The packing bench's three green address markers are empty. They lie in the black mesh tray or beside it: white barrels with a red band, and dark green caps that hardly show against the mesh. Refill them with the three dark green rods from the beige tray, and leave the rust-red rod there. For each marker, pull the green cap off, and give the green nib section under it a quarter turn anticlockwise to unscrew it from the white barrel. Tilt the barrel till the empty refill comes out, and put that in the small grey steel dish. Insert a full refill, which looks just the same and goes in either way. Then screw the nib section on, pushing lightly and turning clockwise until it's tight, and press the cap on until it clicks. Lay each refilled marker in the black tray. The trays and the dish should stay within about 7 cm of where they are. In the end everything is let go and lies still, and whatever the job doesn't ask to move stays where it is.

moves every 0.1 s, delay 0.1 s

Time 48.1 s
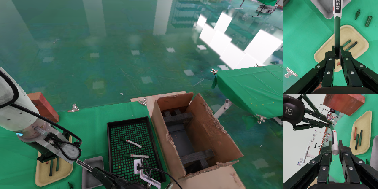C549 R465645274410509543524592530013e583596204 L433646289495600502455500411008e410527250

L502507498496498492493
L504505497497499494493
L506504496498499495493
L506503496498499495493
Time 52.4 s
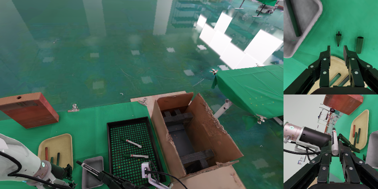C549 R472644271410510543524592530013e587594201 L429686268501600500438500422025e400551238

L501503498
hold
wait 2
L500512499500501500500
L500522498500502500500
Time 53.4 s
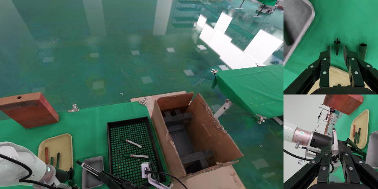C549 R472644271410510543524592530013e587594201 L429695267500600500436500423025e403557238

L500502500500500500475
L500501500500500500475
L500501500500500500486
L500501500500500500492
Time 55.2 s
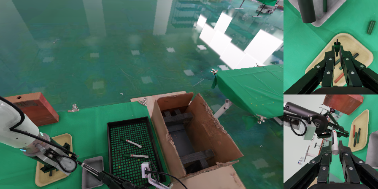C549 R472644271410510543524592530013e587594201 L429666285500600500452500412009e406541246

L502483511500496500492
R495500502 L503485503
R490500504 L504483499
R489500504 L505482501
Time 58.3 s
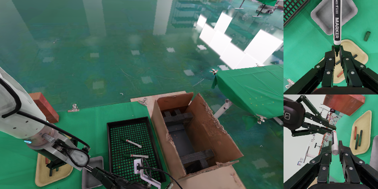C549 R465645274410509542521595524013e583596204 L443648283499600501454500411009e410530250

R501499502456504520490 L509499498
R501499501455505520490 L508500498
R501499500455505520490 L507500499
R501498501455504520490 L505501499
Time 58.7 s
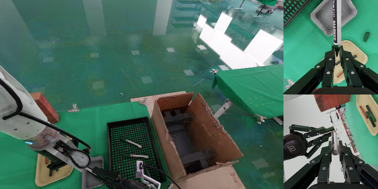C549 R465645273410509542490590458013e584595208 L444648283499600501454500411009e411528250

R500498501456504520490 L504501499
R500497501456505520490 L504500499
R500497501455505521490 L504500499
R500497502455505521490 L503501499
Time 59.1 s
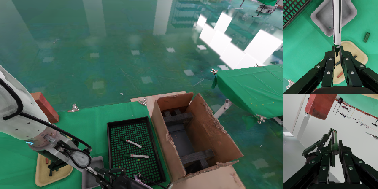C549 R465645273410509542464535414013e585594212 L445648283499600501454501411009e411528250

R500496503456505520490 L502501499
R500496503456505520490 L502500499
R501497503456505521490 L502500499
R501497503455505521490 L502500499
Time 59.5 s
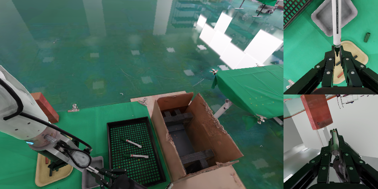C549 R465644273410509542458460418014e586593215 L445648283499600501454501411009e411528250

R500498503475503511490
R500498503496501502490
R500498503 L499500500499500500522
R500498503 L497501501499500500522
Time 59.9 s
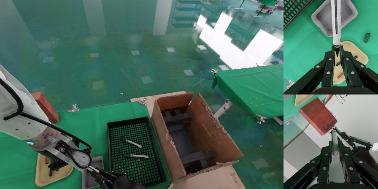C549 R465644273410509542464432436013e586593217 L445648283500600501454501411011e411528250

R500498503 L496501501500500501516
R501499502 L493500503
R500499502 L479500509
L465500516
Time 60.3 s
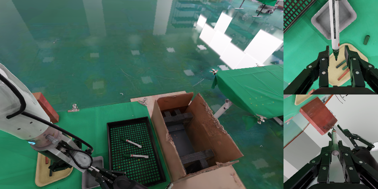C549 R465644274410509542463432436013e586593217 L446648283501600500452500412029e411529250

L462501516
R501500500515499493490 L471511500499500499500
R500500500531497487490 L475522488498502497500
R500501498528497488490 L478522486498501497500
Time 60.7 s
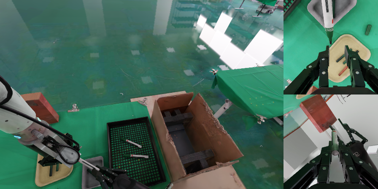C549 R465644274410508543460447425013e586593217 L436651285503600499450500413029e406531248

R499501498527497488490 L481522486498501497500
R499501498531497486490 L484525484498502497500
R500502498529497486490 L483525482497501498500
R500502498529497486490 L484524482498502497500
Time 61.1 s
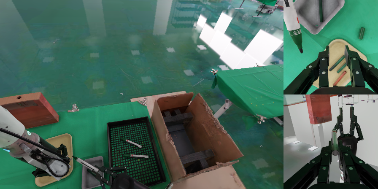C549 R465643274410508543457495410013e585594214 L431662278508600495447500415029e400538243

R500501498531496485490 L484525481498502497500
R501502498528497487490 L483524481497502498500
R501501498529497487490e498503490 L484524483498502498500
R500502498530497486490 L484525482498502497500
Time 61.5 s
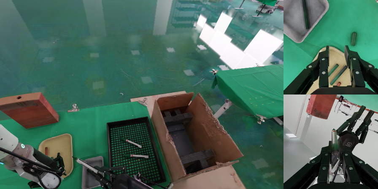C549 R465644274410508542465544417013e585594212 L427672270514599491442500418029e397545238

R499501498527497488490 L484524481497502498500
R499501498515498493490 L487514490
R500501498513499494490 L490511492499501499500
R500501498515498493490 L490512492
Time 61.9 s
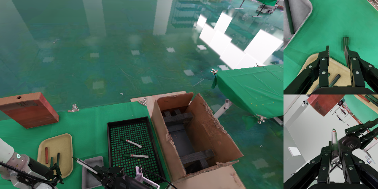C549 R465644274410509542477573436013e584595210 L424679264518598487440501420029e396550235

R499501498513498494490 L488512489498500500500
R500501499511499495490 L489509493
R500502498508499496490 L491507494499500500500
R500502497507499497490 L493507494
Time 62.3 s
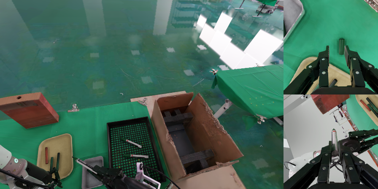C549 R465644274410508542485586451013e584595208 L422684261520597486438501421029e397554234

R500502499507499497490 L491506495499501500500
R499501498506499497490 L491506495
R499501498506499497490 L492506494
R500501498505499497490 L493505495
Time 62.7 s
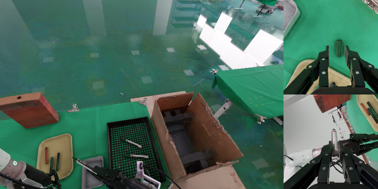C549 R465644274410508542490591459013e584595208 L422686259521597485437501422029e397555234

R500502499 L492502497
L492500499
R501502499 L492500499
R501502499 L492500499
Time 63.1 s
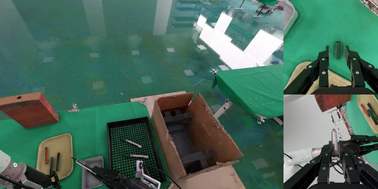C549 R465644274410509542491592462013e584595208 L422687258521596485437502422029e397556233

R501502499 L492500499
L494500499
L496500500
L497500499e503502502
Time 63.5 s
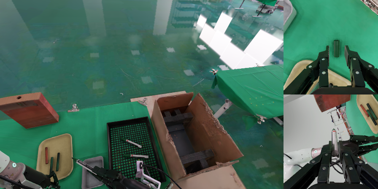C549 R465644274410509542492592462013e584595208 L420687258521597485438501422029e397556233

hold
Le504502502
Le504502503
Le504502503
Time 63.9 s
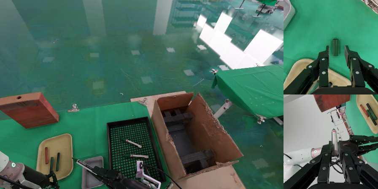C549 R465645274410509542492592462013e584595208 L420687258520597485437501422029e397556233

Le504502503
Le504502503
Le504502503
Le504501503
Le504501503
Le504502503
L501500502e504502503
Le504501503
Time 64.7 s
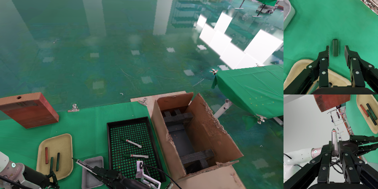C549 R465645274410509542492592462013e584595208 L420687258520597485437501422029e397556233

hold
hold
hold
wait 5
R500500500520498491490 L499510502501500498500
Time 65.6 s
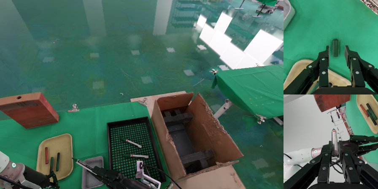C549 R465645274410509542492592462013e584595207 L420687258520597485437501422029e397557233

R500500500541496482490 L498521504502501497500
R499499500545496480490 L499521500
R498499499545496481490 L503515500
R499500499525498490490 L503509500
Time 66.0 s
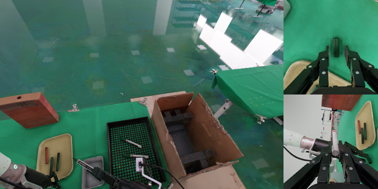C549 R466645274410510542519596518013e583596205 L419693259522597486437503423029e401561234

R499500499505500498490 L502506498
L501503499500500500471
L501501499500500500471
L501500499500500500483
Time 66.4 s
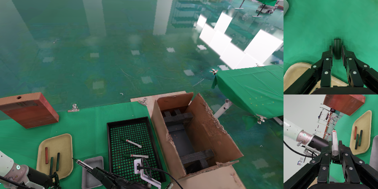C549 R465645274410509542524592531013e582596203 L419695259522596486437504422016e403563235

L499500498500500500488
L498501498500500500488
L499501499500500500488
L501485501
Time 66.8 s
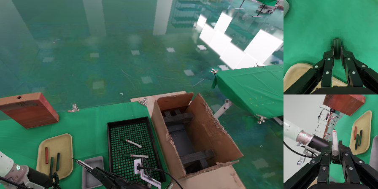C549 R465645274410509542524592531013e582596203 L419695259523596487437504422014e402562234

L503471503
L501468506501500500490
L505473511500497501490
L511475517500495502490
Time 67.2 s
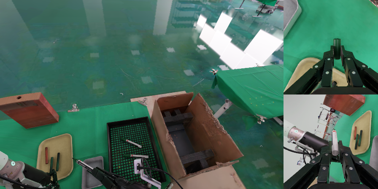C549 R465645274410509542524592531013e582596203 L421685261523597487439504421014e397556234

L515478520501496502490
L515479519500497502490
L514477520500496502490
L515478521501496502490
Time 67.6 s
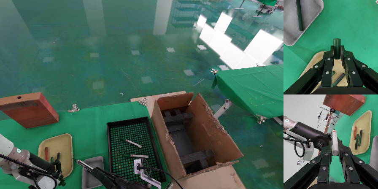C549 R465645274410509542524592531013e582596203 L427676269521597489445502416014e398550238

L514479520500497502490
L515478520500496502490
L515478520500495501490
R510499496 L515477518500497501490
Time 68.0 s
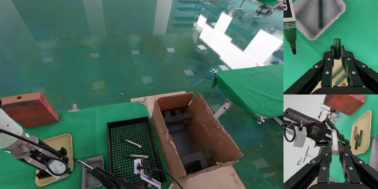C549 R465645274410509542524592531013e583596203 L433667278518598491451501413014e403544243

R519498492 L515476518500496502490
R522498491 L515477516501497502490
R514499495 L508487508
R505499498 L505488502
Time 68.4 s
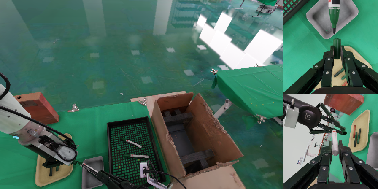C549 R471644271410509542524592531013e586595201 L438658285516598493456501410014e408539248

L504485499
L505484499
R502500502 L504487498500499499490
R502500502 L503490499
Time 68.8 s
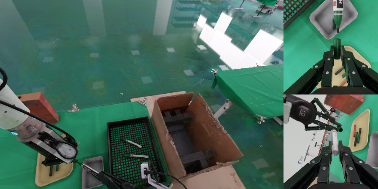C549 R472644270410509542524592531013e586594200 L440653285516598493456501410014e408535248

L502491499
L503492499
L503492499
L503492499
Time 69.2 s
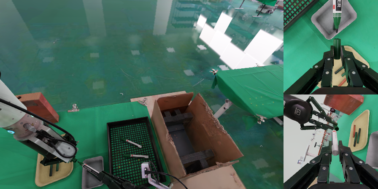C549 R472644270410509542524592531013e587594200 L440650285516598493456501410014e407533248

L502493499e502491502
L502496499e502493502
hold
hold
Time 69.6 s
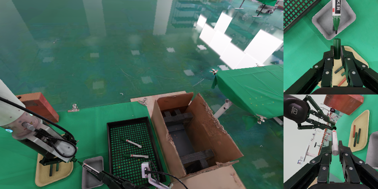C549 R472644271410509542524592531013e587594201 L441648284517598493456501410014e407531248

hold
L505498499
L508496499500501501490
L511496497
L513498495
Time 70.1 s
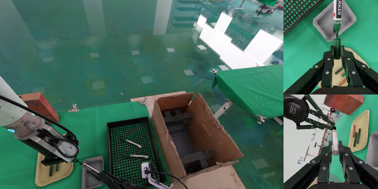C549 R472644271410509542524592531013e587594201 L444647284516598493456500410014e407530248

L511499495
L510499496
L506499497
L504500498
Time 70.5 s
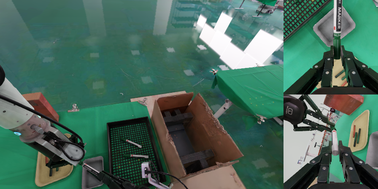C549 R472644271410509542524592531013e587594201 L448647282516598492456500410014e408530249

L502502499498500496490
L503503499496500492490
L504502497495498490490
L506501496494499488490
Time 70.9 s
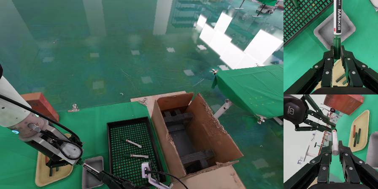C549 R472644271410509542524592531013e587594201 L449647281523597489455501411014e408532249

L507500496496499492490
L510499495498498498490
L510498496
L502499499
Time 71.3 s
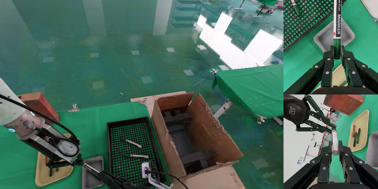C549 R472644271410509542524592531013e587594201 L451647280530594486457500410014e411535250

L499499500e504495503
L499500500e504495503
hold
hold
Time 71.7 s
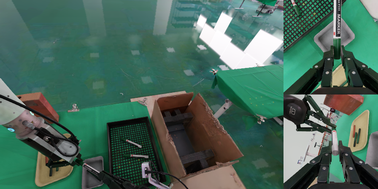C549 R472644271410509542524592531013e587594201 L451647280531594485456500410014e411534250

hold
hold
R500500499500500500518
R500500499500500500518
R500500500500500500514
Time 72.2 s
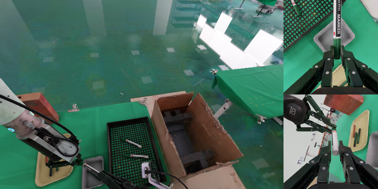C549 R472644271410509542524592531020e587594201 L450647280531594485456500410014e411534250

hold
hold
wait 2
R514500495500498499500
R528499489501497497500
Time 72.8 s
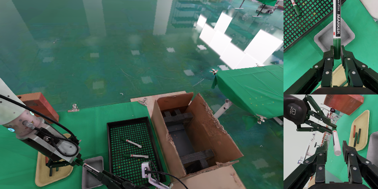C549 R473644270410509542524592531029e588593201 L450647280531594485456500410014e411534250

R533502488501497496500
R523503497504493492500
R515506506506489488500
R511506511508488485500
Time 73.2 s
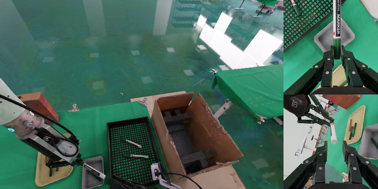C549 R482644267408515535528589536029e596587204 L450647280531594485456500410014e411534250

R509508510508488485500
R508508510508487485500
R509508511508487485500
R509507513508487485500
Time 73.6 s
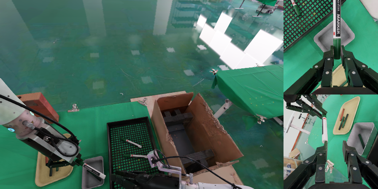C549 R485647271407532520538578550029e603578218 L450647280531594485456500410014e411534250

R510508513508487485500
R510507514509487485500
R510508514509487485500 Le503495502
R510508514508488485500 Le503494502
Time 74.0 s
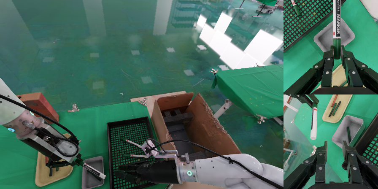C549 R488651275414550507543564564029e604569233 L450647280531594485456500410014e411534250

R510508514508488485500 L500499502
R511508515508487486500
R509507514508487486500
R508507513507488487500 L511509497499494500490
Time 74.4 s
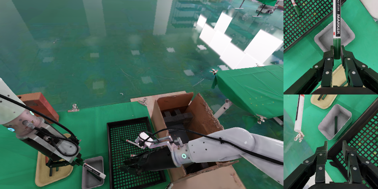C549 R493655280426567499543548576029e601560246 L450647280531594485456500410014e411533250

R507506511506488488500 L524518495499488501490
R506506509504492490500 L523518492499491501490
R506506509505492490500 L521518492500491501490
R509508508505491489500 L523521493500487502490
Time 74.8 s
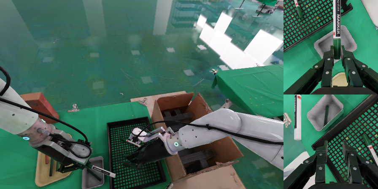C549 R496658284439579495539536585029e594555256 L459653279532594489470499405014e409533249

R506505508505492491500 L521518491499491501490
R507506509504492491500 L521518492499491501490
R509508510505490489500 L525521492499488502490
R506506509504492490500 L523519490499491501490
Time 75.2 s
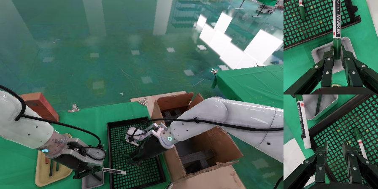C549 R500660288451587493533525591029e587551263 L468661276531595494488497401014e409535249

R506506509504492490500 L522519492499491501490e508510503
R509508510505491489500 L524521491499488502490
R507506509504492490500 L523518490499491501490
R507507509504492491500 L520521492500493501490
